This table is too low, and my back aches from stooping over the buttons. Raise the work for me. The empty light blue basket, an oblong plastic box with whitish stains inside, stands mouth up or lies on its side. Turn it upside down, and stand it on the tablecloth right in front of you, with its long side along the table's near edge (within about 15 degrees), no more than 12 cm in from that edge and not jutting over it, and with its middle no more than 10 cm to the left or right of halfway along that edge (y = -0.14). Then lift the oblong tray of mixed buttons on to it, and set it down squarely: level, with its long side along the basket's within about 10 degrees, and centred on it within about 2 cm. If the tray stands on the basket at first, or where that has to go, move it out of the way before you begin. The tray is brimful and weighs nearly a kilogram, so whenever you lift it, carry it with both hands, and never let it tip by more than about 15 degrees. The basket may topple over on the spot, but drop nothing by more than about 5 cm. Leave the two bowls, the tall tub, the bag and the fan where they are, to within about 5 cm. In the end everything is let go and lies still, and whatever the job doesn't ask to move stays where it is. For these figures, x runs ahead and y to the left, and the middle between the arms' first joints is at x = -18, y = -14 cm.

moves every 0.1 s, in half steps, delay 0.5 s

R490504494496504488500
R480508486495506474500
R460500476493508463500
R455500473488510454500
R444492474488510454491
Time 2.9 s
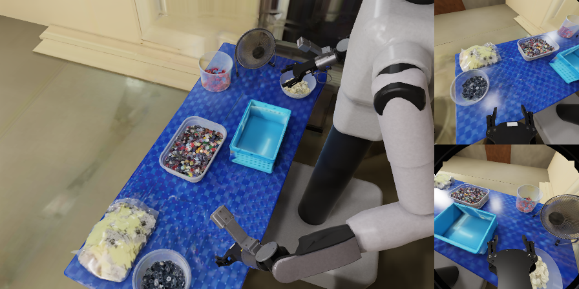C554 R563751517420560506506498600070e669665475 L503753341460583540569497573070e605674332

R442492477491510453491
R439494476491510453481
R428486482494506476485
R454494486494506476491
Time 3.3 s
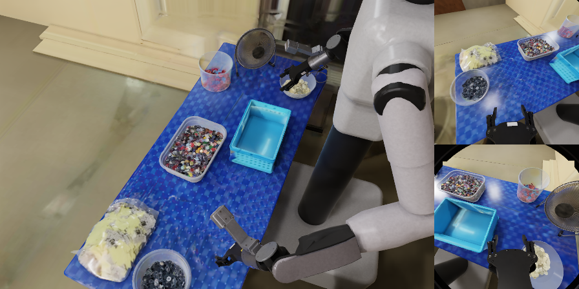C554 R562754514438578506512502599070e666668476 L503753341460583540569497573070e605674332

R475510482490512455489e398452705
R491524484489512429491e340448708
R498532484488516411494e292448684
R505538487487516396500e257450647
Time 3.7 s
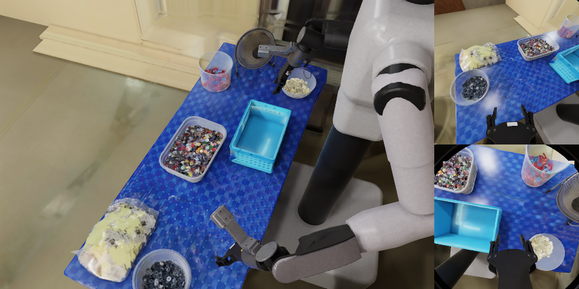C554 R551754508470595503522504598050e648679484 L503753341460583540569497573070e605674332

R515538500490514395500e253442624
R517532511495512399500e255432603
R520516531501508415500e298434581
R518500552509506435500e347442562
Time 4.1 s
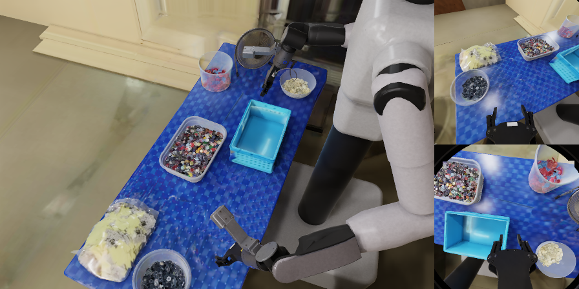C554 R542755502473596497526510596041e637680494 L503753341460583540569497573070e605674332

R511488560511504457500e400454542
R498486549509502482500e451472521
R493494523
R500500504
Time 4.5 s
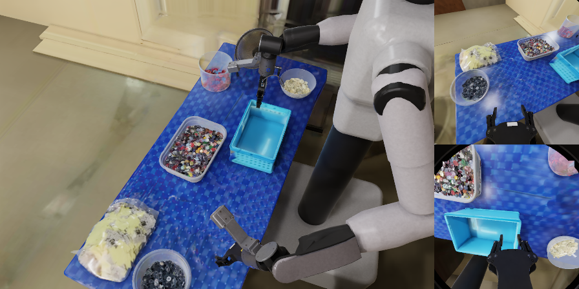C554 R540762493501599487533512594040e617677505 L503753341460583540569497573070e605674332

hold
hold
R502516501
R504532500
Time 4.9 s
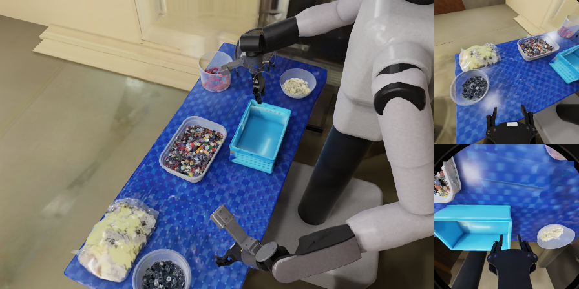C554 R542761499524597490536501593040e600671512 L503753341460583540569497573070e605674332

R509548493498500499493
R513558490499500497493e484498496
R515550489499500497492e480490507
R509534504503498499495
R504516506502500501467
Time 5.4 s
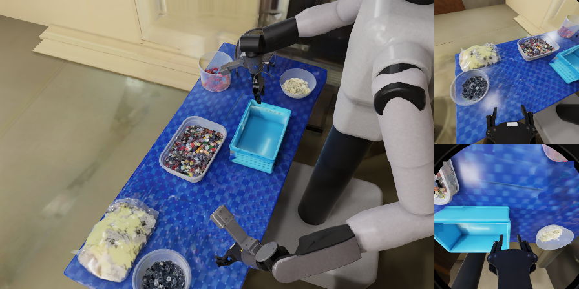C554 R542763500523597491536500593040e600671512 L503753341460583540569497573070e605674332

R503504499500500500469
R501500498500500500482
R501502498500500500494
R501502498500500500494
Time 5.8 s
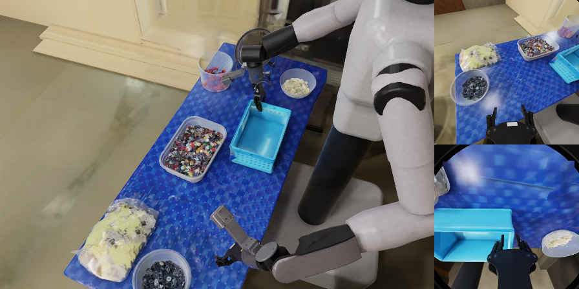C554 R544774499524597491536500593031e597672510 L503753341460583540569497573070e605674332

R501500498500500500494
R501490498
R501480498
R500474500e497476529
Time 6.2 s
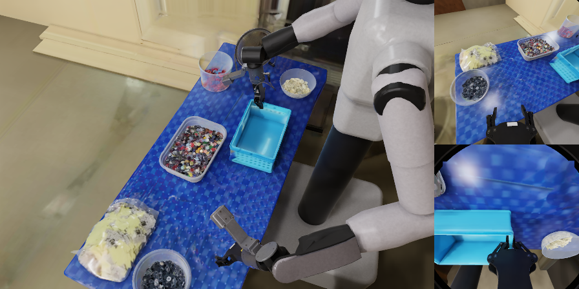C554 R544774499524597491536500593007e597671511 L503753341460583540569497573070e605674332

R497474501e491470533
R496484509
R493492506
R496496500
R494496500
R496496499
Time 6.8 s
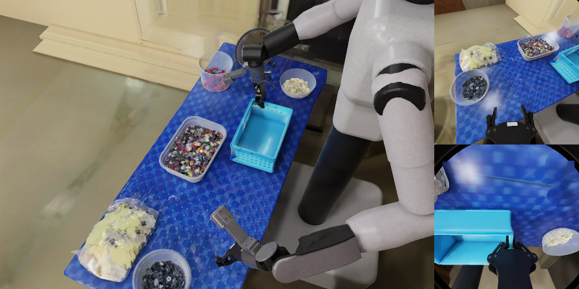C554 R545770498524597490537500593007e598669513 L503753341460583540569497573070e605674332

R496498499
hold
hold
hold
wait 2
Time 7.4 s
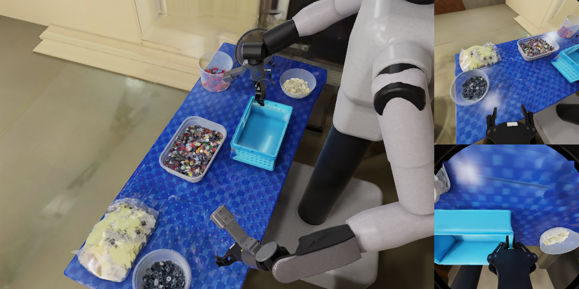C554 R544769499524597491536500593007e598667516 L503753341460583540569497573070e605674332

R507480494505500510494
R515460489508500523494
R535448482512502535494
R547446478517502543494e616452554
R553450469518500546494e610448541
R554458467520500547494
R548466465518502546494
R544472464517502545494
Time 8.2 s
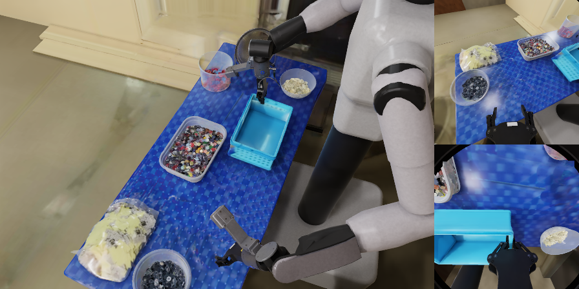C554 R544764498511599496538500593007e606665520 L503753341460583540569497573070e605674332

R533482470518502546494
R526488474519502544494
R514498475517502543494
R502506479519504544494
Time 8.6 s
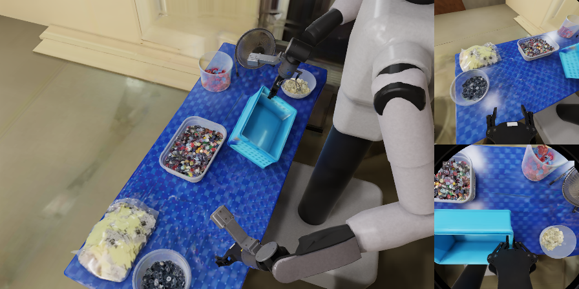C554 R550753494474596512540499592007e626657527 L503753341460583540569497573070e605674332

R492518488521504545494e527562431
R484524487521504545494e522570418
R483536493519506540494
R478542496518506537494
